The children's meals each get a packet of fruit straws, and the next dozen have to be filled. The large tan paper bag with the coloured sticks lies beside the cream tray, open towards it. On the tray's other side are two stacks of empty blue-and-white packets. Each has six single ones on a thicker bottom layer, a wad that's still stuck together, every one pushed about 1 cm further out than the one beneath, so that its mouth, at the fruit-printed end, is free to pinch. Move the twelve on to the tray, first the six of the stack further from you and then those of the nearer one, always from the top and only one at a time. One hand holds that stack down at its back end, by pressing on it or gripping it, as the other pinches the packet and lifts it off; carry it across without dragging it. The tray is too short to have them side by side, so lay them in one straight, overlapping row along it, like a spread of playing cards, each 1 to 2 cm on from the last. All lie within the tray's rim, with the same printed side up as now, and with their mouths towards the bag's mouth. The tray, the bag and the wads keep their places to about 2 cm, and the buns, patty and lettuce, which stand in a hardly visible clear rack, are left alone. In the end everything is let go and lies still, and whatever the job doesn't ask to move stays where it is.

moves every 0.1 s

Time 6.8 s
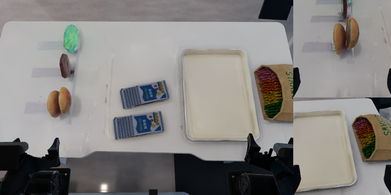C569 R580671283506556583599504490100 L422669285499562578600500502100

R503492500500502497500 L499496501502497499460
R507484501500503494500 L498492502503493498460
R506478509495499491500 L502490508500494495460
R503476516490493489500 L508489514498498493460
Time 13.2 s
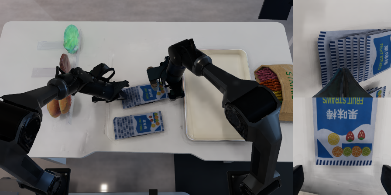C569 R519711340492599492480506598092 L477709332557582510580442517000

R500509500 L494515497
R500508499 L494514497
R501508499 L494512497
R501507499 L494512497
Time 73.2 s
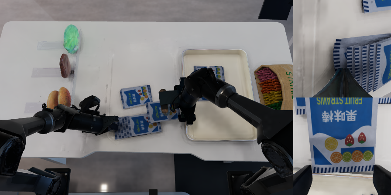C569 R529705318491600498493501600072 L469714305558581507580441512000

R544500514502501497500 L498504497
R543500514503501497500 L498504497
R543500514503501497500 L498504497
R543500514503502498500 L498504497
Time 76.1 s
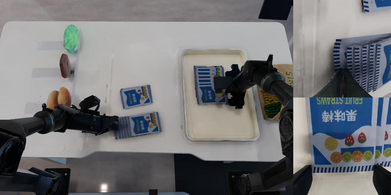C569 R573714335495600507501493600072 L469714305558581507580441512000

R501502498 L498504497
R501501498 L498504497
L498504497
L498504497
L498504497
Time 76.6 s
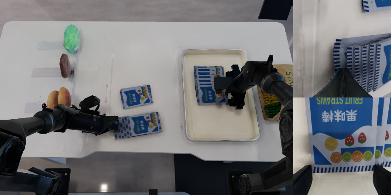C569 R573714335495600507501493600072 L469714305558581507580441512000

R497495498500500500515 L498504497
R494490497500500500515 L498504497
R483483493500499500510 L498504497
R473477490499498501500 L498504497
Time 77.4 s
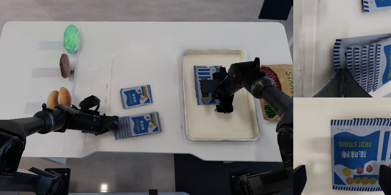C569 R559709328494600504499496600086 L469714305558581507580441512000

R458492485499497501500 L498504497
R458493484498497501500 L498504497
R458494484498497501500 L498504497
R458494485498497501500 L498504497
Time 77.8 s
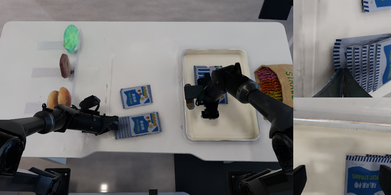C569 R546708323493600500495499600086 L469714305558581507580441512000

R457493486499497501500 L498504497
R456494486499497501500 L498504497
R456495486498497501500 L498504497
R455495485498497502500 L498504497
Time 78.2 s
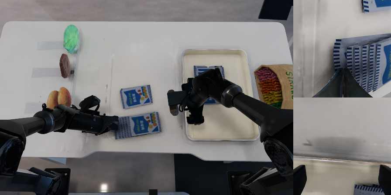C569 R533708318493600498492501600086 L469714305558581507580441512000

R457496486498497502500 L498504497
R458497486498498502500 L498504497
R461501487498498502500 L498504497
R465503488498498502500 L498504497
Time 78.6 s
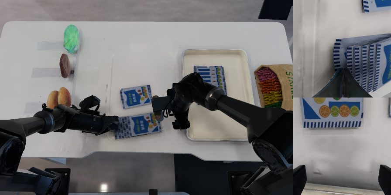C569 R522710313493600495488504599086 L469714305558581507580441512000

R471503490499499502500 L498504497
R475503493 L498504497
R478503496500500503500 L498504497
R481502498501500503500 L498504497
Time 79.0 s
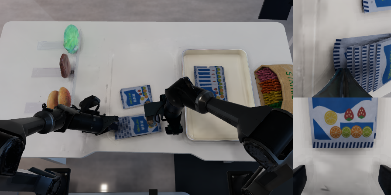C569 R517713310494600492488507599086 L469714305558581507580441512000

R482502500501500503500 L498504497
R483501501502500503500 L498504497
R484501501502500503500 L498504497
R485501501502500503500 L498504497
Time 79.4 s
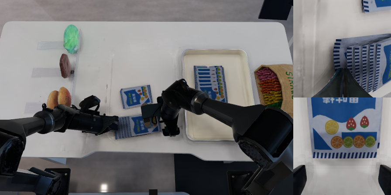C569 R515715309494600492488507599086 L469714305558581507580441512000

R485502501502500503500 L498504497
R487500501502500503500 L498504497
R488498502502500503500 L498504497
R490496502501500503500 L498504497
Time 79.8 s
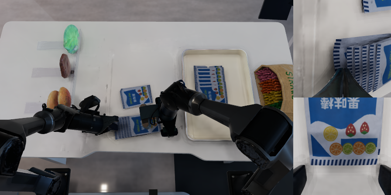C569 R514716309494600493488506599086 L469714305558581507580441512000

R491496501 L498504497
R491496501 L498504497
R491495502 L498504497
R492495502 L498504497
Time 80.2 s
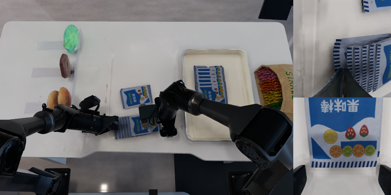C569 R513716309493599493488506599086 L469714305558581507580441512000

R494497502 L498504497
R497498501 L498504497
L498504497
L498504497
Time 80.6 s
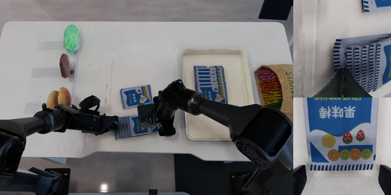C569 R512715310492599493488506599086 L469714305558581507580441512000

L498504497
L498504497
R500500499500499500495 L498504497
R500500499500498500495 L498504497
R500500499500498500490 L498504497
R500500499500498500490 L498504497
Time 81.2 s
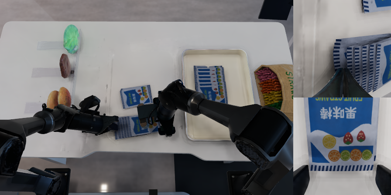C569 R511715309491599493487506599076 L469714305558581507580441512000

R501500499500499500490 L498504497
R501500499500499500490 L498504497
R502496500500499500490 L498504497
R504492501500500500495 L498504497
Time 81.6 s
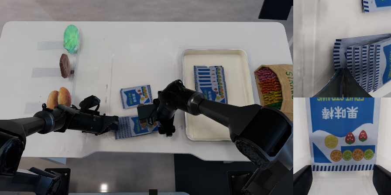C569 R511715310491599493486505599072 L469714305558581507580441512000

R511483503501501499495 L498504497
R517475506501502499495 L498504497
R528475509502502498505 L498504497
R536478512502503498500 L498504497
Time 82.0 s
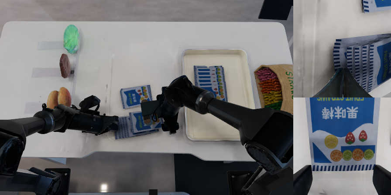C569 R515708311489599496488503599072 L469714305558581507580441512000

R542485514502503497500 L498504497
R547492512501503496500 L498504497
R548498512501502496500 L498504497
R548501511501502496500 L498504497
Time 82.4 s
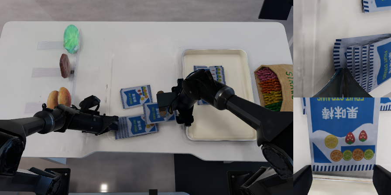C569 R527704316490599499492500600072 L469714305558581507580441512000

R548501511501502496500 L498504497
R547501512502502496500 L498504497
R547501512502502497500 L498504497
R547502512502502497500 L498504497
